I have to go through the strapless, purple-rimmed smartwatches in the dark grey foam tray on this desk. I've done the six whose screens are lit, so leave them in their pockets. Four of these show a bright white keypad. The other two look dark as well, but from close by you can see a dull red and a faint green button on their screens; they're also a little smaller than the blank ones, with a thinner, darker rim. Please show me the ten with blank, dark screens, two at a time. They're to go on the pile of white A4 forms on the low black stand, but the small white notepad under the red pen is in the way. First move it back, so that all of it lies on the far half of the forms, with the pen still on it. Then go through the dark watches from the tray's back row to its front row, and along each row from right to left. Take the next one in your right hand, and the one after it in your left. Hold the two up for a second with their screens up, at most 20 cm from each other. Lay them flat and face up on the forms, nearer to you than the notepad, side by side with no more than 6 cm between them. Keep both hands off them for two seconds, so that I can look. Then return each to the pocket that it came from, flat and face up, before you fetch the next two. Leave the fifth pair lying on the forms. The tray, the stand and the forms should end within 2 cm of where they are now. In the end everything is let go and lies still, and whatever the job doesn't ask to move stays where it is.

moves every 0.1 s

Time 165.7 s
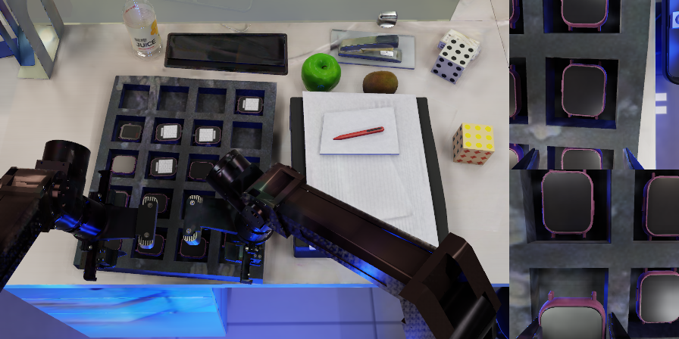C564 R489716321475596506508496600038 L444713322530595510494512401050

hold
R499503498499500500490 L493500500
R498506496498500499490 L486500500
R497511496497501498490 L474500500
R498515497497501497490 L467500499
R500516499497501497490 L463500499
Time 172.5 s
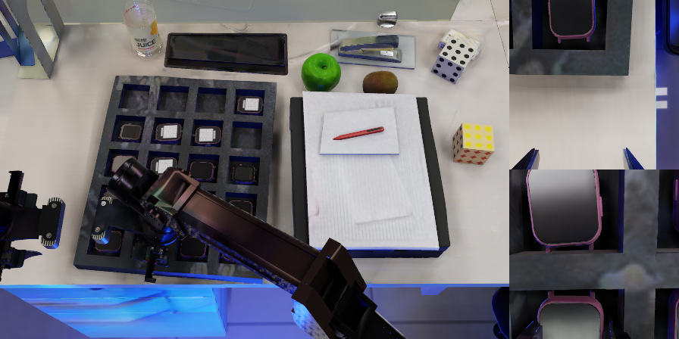C564 R451725322468595502509501600038 L408713321530595510494512401050

R502476499502501503490
R503463499503502504490
R512461501503508504490 L507500501
R526469501501515501490 L514501501
R533482503500520500490 L527502502
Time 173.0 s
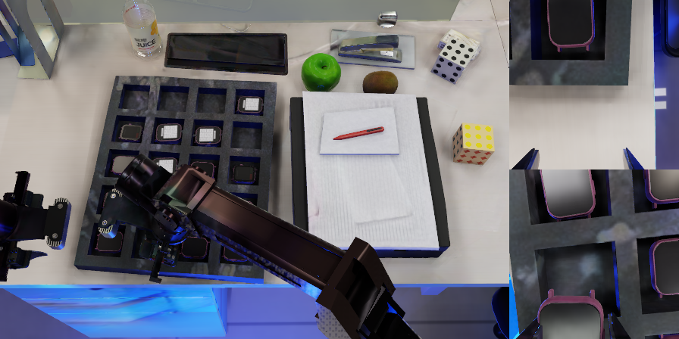C564 R458716321469595507521500598038 L412713321531595509493512401050

R535487505500521500490 L533502504
R521489505501514502490 L522501504
R517489504501513502490 L518502503
R518490502501513502490 L520502503
R520490503501513501490 L522502503
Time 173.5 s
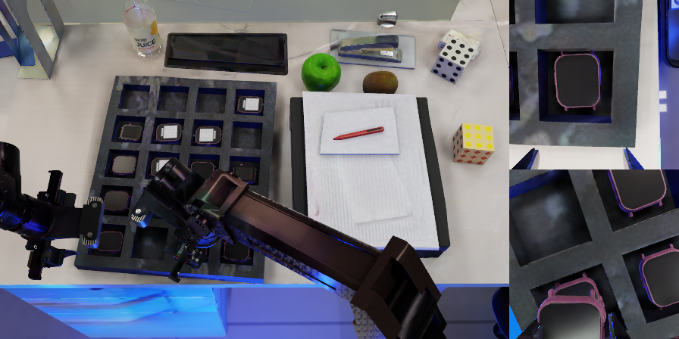C564 R470715321473595513543500590038 L424714322531595509492512401050

R513490505501509501490 L513501503
R510491503501507501490 L510501502
R510492502501507501490 L509501502
R509491502501506501490 L509501502
R507491503501506502490 L507501502
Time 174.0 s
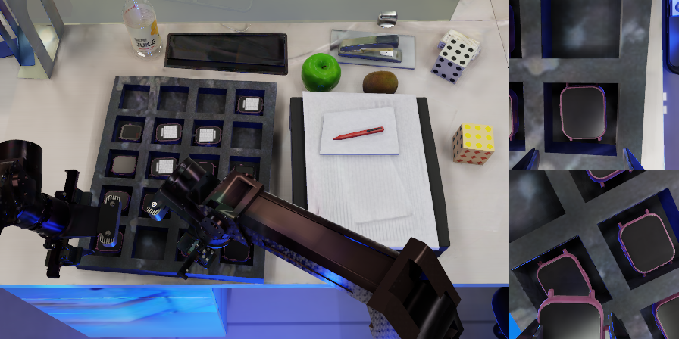C564 R476714322475596515553500585038 L430715323532594509493512401050

R507492503501505502490 L506501501
R507492503501505501490 L506500501
R507492503501505501490 L506500502
R506492502501504501490 L505501502
R503492502501502501490 L501501501
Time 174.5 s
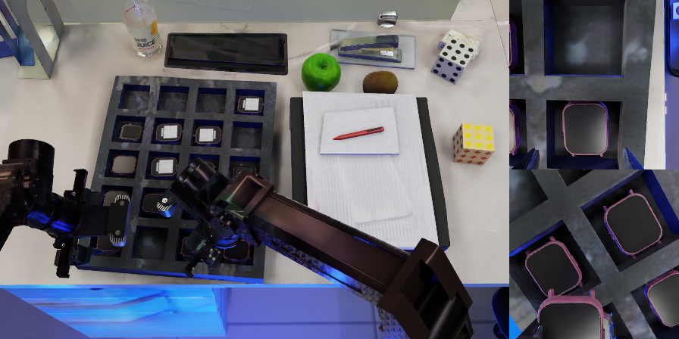C564 R479714322476596516558501582038 L433715323531595509493512401050

R500492502
R500493502
R500493502
R500493502
R500494501
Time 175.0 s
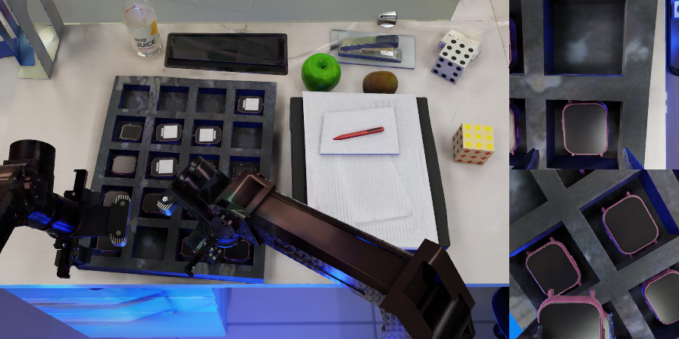C564 R479712322475595517558501581038 L433715323531595509493512401050

R500496501
R500498501
hold
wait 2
L503504500499499500493
L505508500498498500493
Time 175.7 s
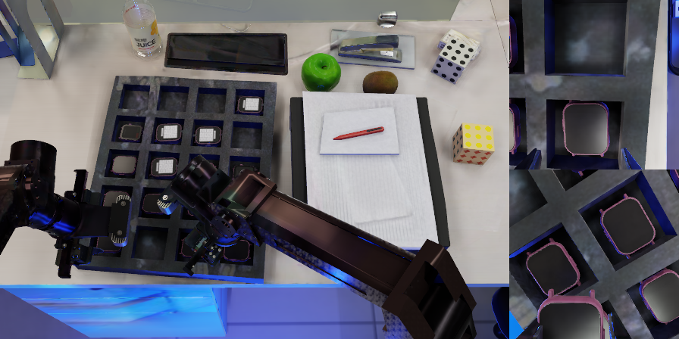C564 R479712322475595517558501581038 L433716323530595509494512401046

L504514500496498500500
L502519500493498500500
L501518499493499500500
L500513500495500500500
L500507502
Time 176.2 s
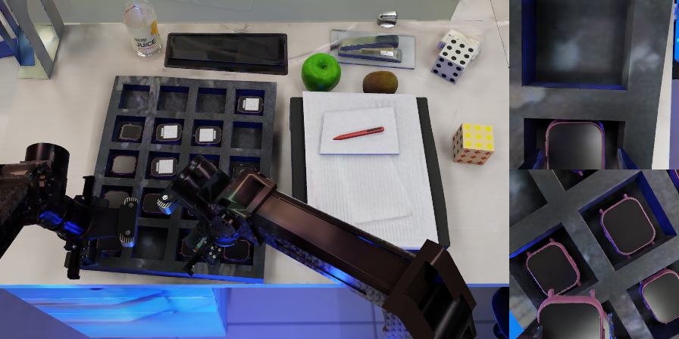C564 R479712322475595517558501581038 L434723323530595502496503400044

L500505502498500499500
L500503501499500499495
L501503500499500499495
L501506500498500499500
L501510499496500499500
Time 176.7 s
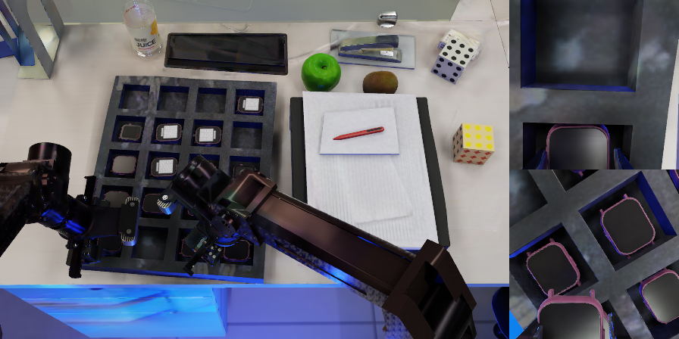C564 R479712322475595517558501581038 L434725323530595500496501400039

L501508499496500499500
L501503499
L501501499499500500490
L501501499499500500490
L500501499499500499492
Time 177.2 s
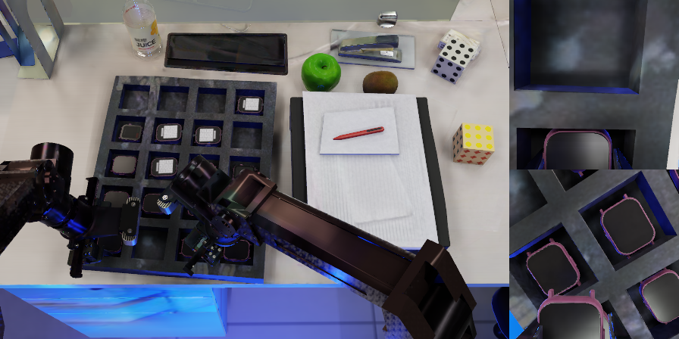C564 R479712322475595517558501581038 L434726323530595498496499400039

L500501499499500500492
L501501499499500500492
R506497500500503500490 L500495499502500500490
R512494501500506500490 L500488500504499500490
R524490502500511500490 L501475500509499500490
R532488502500514500490 L502465501513499500490
R536486503500516499490 L512466499508492500490
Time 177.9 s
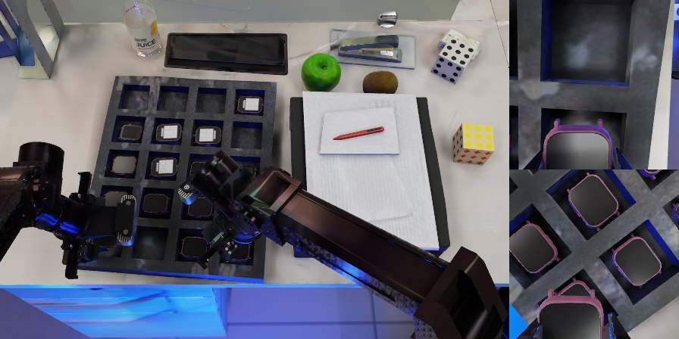C564 R488706323477595521569500572038 L435716323530595510498511401038

R535486503500516499490 L521471497502485500490
R535487502499516499490 L527478495498480500490
R536487501499516499490 L527481497498477500490
R536487502499516499490 L527483498498475499490
R536488502499516499490 L527483498499475499490
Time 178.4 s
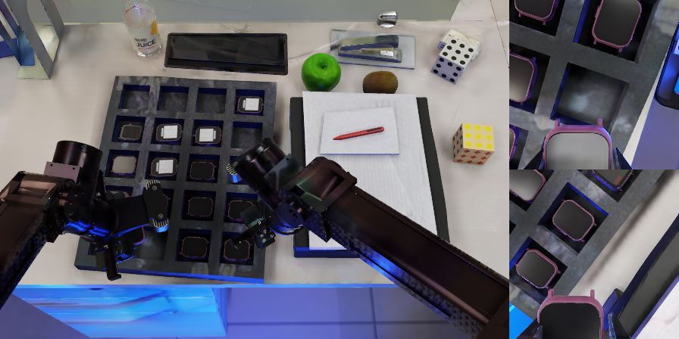C564 R505698325483595527585500553038 L448707321525595516527509404038

R536488502499517499490 L528482498499475499490
R536488501500516499490 L528482498499475499490
R536488501500516499490 L527483499499474499490
R536488502499516499490 L527483499500474499490
R534489502499515499490 L527483499500474499490
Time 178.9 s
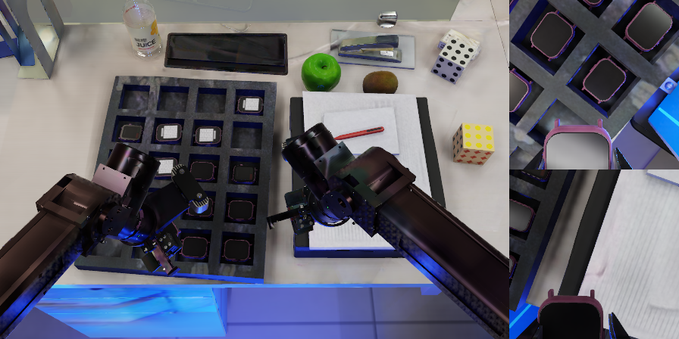C564 R522690326490595531596500529038 L463700319519596522559506420038

R532490501499514499490 L527483498500475499490
R526491501499512499490 L527483499500475499490
R523493501499511499490 L527484499500475499490
R518494501499508499490 L527484498500474499490
R516495501500507499490 L526484498500474499490
